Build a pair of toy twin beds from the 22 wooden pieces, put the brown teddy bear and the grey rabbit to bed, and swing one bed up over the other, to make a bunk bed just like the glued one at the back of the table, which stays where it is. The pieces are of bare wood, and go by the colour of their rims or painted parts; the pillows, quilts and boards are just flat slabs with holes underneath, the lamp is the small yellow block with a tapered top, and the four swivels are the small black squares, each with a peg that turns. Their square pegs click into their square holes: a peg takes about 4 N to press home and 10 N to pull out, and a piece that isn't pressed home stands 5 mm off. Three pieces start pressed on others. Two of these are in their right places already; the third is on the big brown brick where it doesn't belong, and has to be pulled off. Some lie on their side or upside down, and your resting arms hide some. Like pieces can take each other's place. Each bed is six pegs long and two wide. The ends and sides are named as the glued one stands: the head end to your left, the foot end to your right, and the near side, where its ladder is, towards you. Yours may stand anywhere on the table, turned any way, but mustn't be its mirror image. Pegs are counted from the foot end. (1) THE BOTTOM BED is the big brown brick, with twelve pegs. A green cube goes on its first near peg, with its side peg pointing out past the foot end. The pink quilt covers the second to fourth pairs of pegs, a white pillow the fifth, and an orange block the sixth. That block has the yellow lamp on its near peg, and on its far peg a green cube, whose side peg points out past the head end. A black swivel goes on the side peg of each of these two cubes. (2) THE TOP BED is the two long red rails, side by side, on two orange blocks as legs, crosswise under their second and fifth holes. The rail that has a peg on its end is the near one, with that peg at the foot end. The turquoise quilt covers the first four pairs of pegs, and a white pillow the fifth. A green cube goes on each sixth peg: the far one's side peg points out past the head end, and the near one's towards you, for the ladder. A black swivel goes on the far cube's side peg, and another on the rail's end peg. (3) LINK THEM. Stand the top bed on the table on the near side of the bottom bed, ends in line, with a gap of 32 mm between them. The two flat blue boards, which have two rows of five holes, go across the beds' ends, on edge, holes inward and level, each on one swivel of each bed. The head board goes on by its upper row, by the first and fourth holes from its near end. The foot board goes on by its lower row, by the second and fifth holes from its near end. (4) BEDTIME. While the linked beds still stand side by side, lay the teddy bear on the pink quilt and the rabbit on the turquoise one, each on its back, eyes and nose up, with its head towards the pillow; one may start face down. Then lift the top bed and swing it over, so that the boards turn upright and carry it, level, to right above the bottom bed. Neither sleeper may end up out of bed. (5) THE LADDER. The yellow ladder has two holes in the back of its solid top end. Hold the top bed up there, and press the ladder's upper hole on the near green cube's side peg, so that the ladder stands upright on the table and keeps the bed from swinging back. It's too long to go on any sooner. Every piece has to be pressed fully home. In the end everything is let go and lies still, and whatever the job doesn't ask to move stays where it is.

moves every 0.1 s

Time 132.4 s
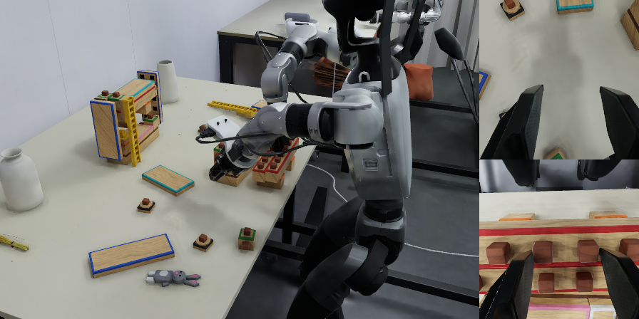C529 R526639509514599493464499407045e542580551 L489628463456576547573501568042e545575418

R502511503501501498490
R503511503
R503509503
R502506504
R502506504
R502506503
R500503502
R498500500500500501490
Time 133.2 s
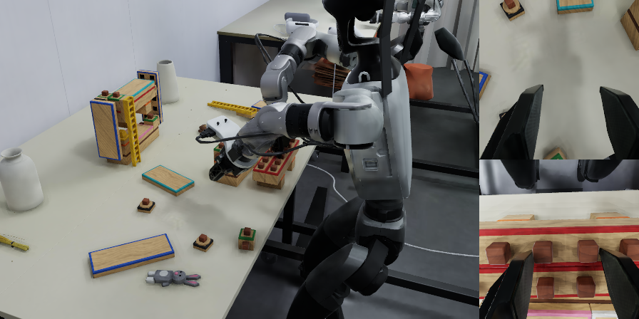C529 R527641509515599493464499407045e541581551 L489628463456576547573501568042e545575418

R498501500500500501514
R499501500500500501510
R498501500500500501509
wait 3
R499492501
R498483501
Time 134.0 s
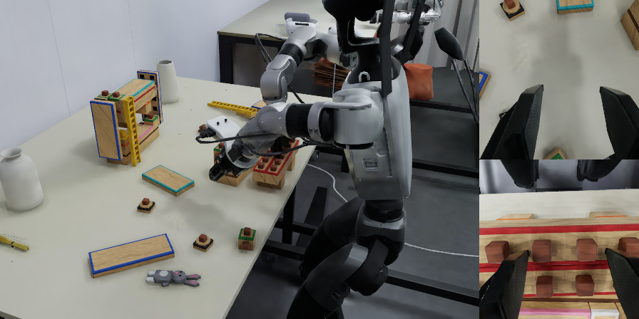C529 R526640509514599493463499407054e541580551 L489628463456576547573501568042e545575418

R498476501
R500474500
R501482500
R502490499
R501496499
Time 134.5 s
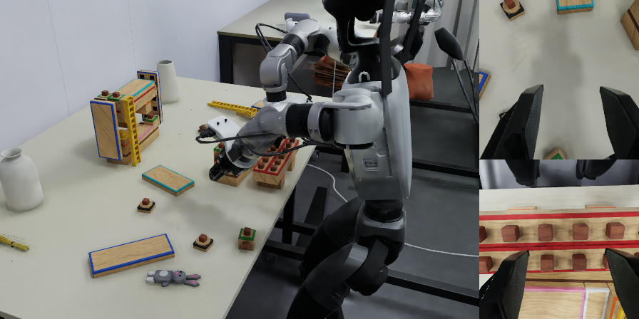C529 R525633510514599493464498407054e543576552 L489628463456576547573501568042e545575418

R501497499
R500497500
R500497500
hold
hold
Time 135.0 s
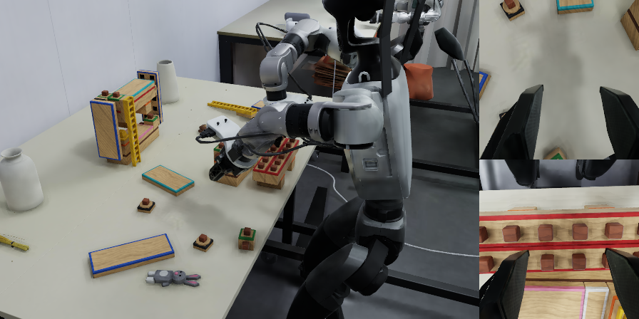C529 R526632510514599493464498407054e543576552 L489628463456576547573501568042e545575418

hold
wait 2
R501499511504508501500
R502498522509515502500
R506500543517528503500
R510503557522537503500
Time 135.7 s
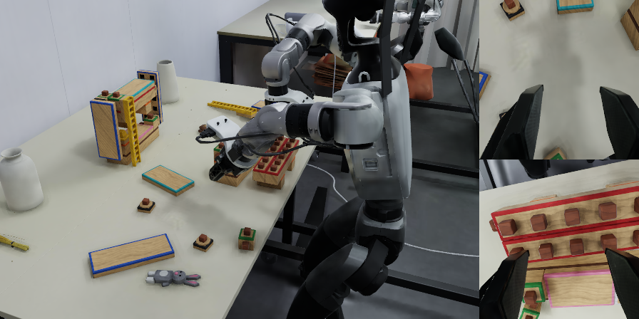C529 R526631519509600502444507418054e547573555 L489628463456576547573501568042e545575418

R516507567525542505500
R519510570526542505500
R523512572527541507526
R526513574528541508526e514497508
R531516573529540509515e511502507
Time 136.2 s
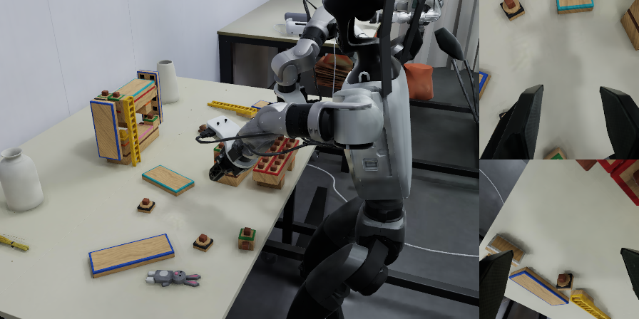C529 R534635550511594533406520474079e556571562 L489628463456576547573501568042e545575418

R534517572529539510500
R539521570528538511500
R541522568528537512500
R534519554524529510500
R524515542520521508500
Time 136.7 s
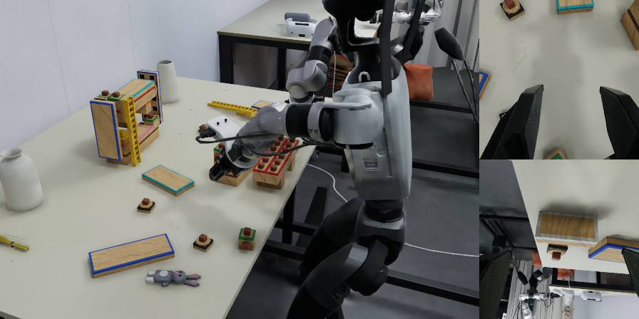C529 R550645577525580555406507532080e560579566 L489628463456576547573501568042e545575418

R510507524512510506500
R503502512506504504500
R499499505503500502500
R500500503
R501501503
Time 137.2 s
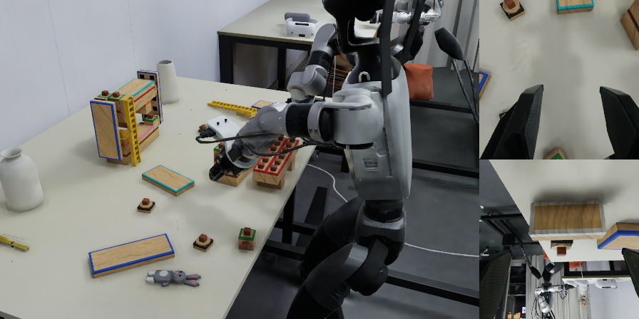C529 R551645581525577559408500540080e561583567 L489628463456576547573501568042e545575418

R501501502
R501501502
hold
hold
hold
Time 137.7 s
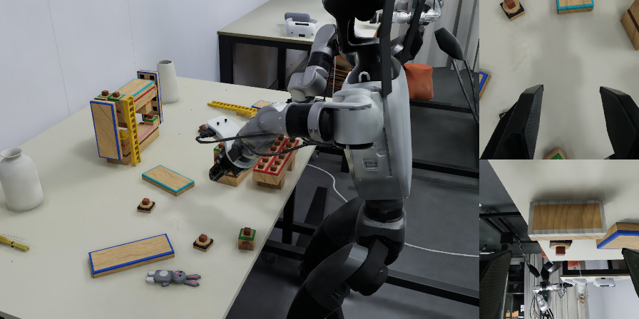C529 R551646581525576560408500539080e561583567 L489628463456576547573501568042e545575418

hold
R501506502
R501512504500499500500
R500519506
R498523507500498501500
R498519506
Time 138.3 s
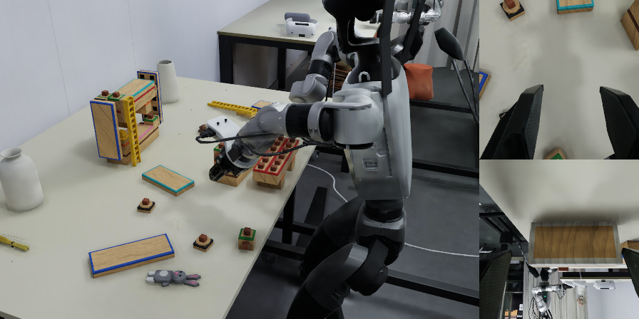C529 R553653584526575560407501538080e561588568 L489628463456576547573501568042e545575418

R497513505
R497507503
R497505501
R498502500
R498501499
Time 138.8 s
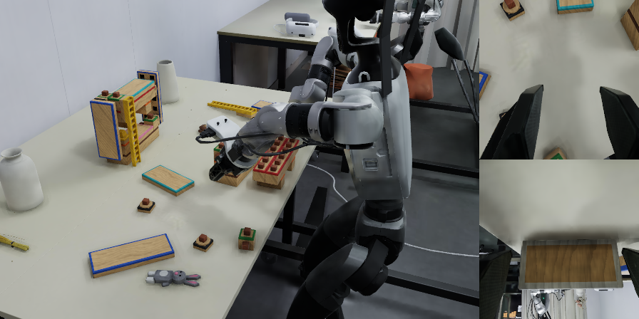C529 R553656585524575561407500537080e562591568 L489628463456576547573501568042e545575418

R499500500499499500460
R499500500499500500460
R500500500499500500460
R500499500500500500460
R500500500500500500460
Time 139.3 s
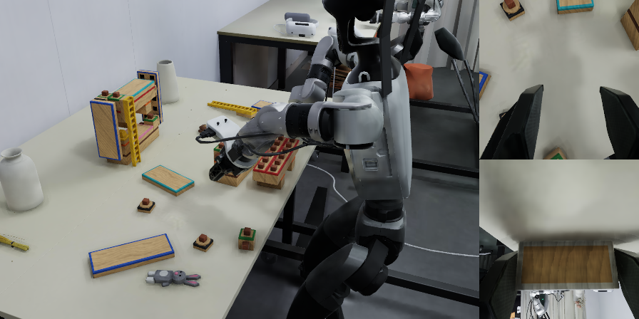C529 R552656585524576561407500537063e562590568 L489628463456576547573501568042e545575418

R500499500500500500460
R500493500
R500486499
R496472485493500503490
R493462472487500504490
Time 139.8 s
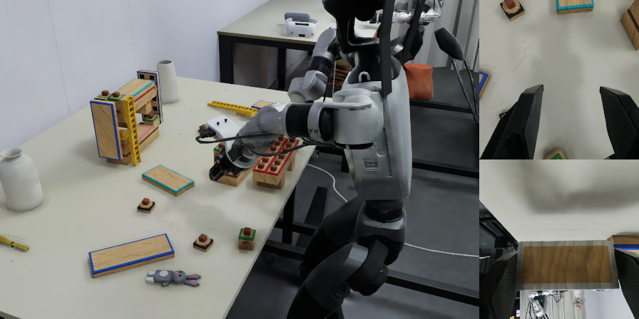C529 R549648583520579559407496537063e563585568 L489628463456576547573501568042e545575418

R487459452477500507490
R484463437470498507490
R478466427465498510490
R473467423464497512490
R470472420462497514490
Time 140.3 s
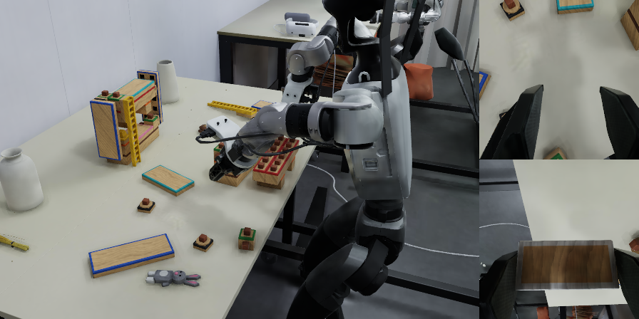C529 R541632556506598518407499537063e568575568 L489628463456576547573501568042e545575418

R468475419461498515490
R465480417460498517490
R463482416460499518490e480522498
R464489418460500518490e481530497
R465494417459500517490
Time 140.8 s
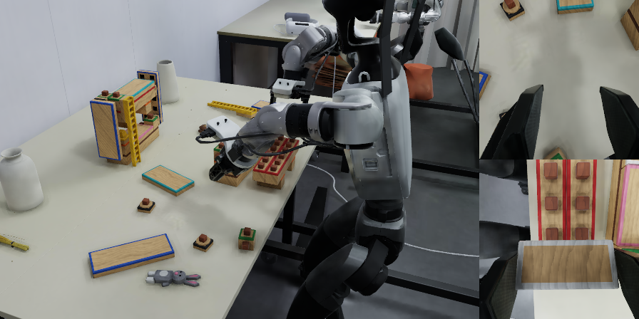C529 R527628521486591461406500535063e562585567 L489628463456576547573501568042e545575418

R468507424461500515490
R468512432465501516490
R475513456477502513490
R483512476488501510490
R490505492496501506490
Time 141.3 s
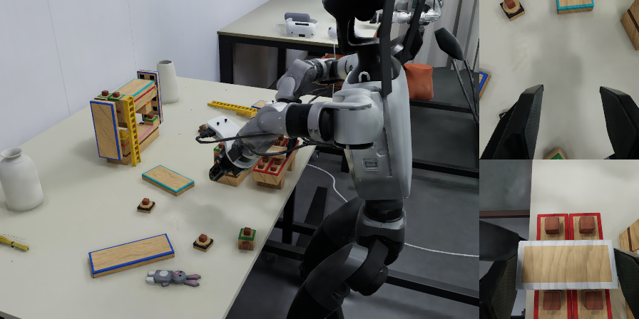C529 R519636500474567431407501536063e559603564 L489628463456576547573501568042e545575418

R495501495497500503490
R498497497
R499496497
R499496497
R500496497
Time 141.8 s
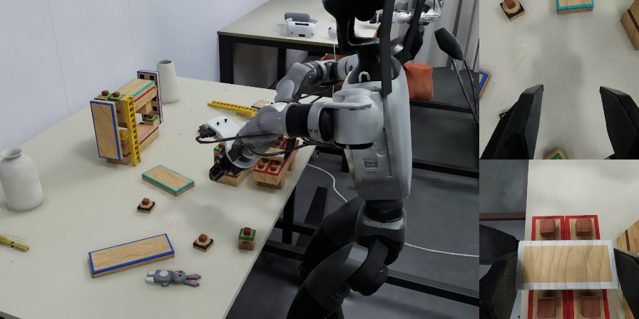C529 R518636499472566430407500537063e559604563 L489628463456576547573501568042e545575418

R500496498
R500497498
R500498499
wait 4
R500501500
R499503499
